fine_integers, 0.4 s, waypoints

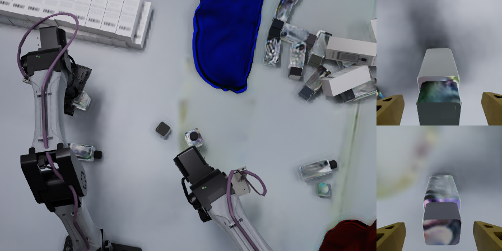R 194 -26 98, 0 0 -100, -87 -49 0, 62. L 390 346 88, -1 -1 -100, 99 -16 -1, 71. Camera 146 10 1259, 18 3 -98, 17 -98 0
19423,-2605,9835,-27108,15877,42,6249,38974,34577,8803,23870,20391,-284,7092

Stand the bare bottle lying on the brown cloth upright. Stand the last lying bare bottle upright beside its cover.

20296,-4639,13124,-27064,15966,41,6338,37545,33615,13032,23918,21245,637,7212
